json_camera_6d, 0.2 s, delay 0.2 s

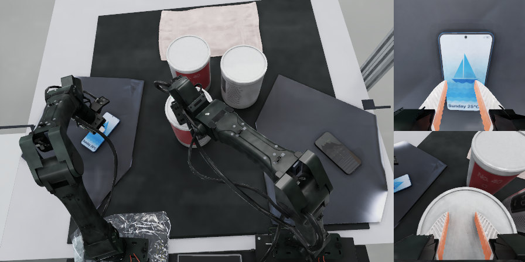R -39 -89 850, -27 -28 92, 88 -46 12, 41. L -373 -15 1024, 6 34 94, 83 51 -24, 42. Camera 957, -8 -37 -92
{"right": {"position": [-0.039, -0.089, 0.850], "rotation": [-0.395, -0.841, -0.369, 0.877, -0.465, 0.121], "gripper": 0.041}, "left": {"position": [-0.373, -0.015, 1.024], "rotation": [0.561, -0.788, 0.253, 0.826, 0.510, -0.241], "gripper": 0.042}}

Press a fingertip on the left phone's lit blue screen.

{"right": {"position": [-0.031, -0.083, 0.861], "rotation": [-0.402, -0.852, -0.335, 0.884, -0.456, 0.101], "gripper": 0.041}, "left": {"position": [-0.369, -0.004, 1.040], "rotation": [0.563, -0.777, 0.281, 0.823, 0.496, -0.277], "gripper": 0.041}}
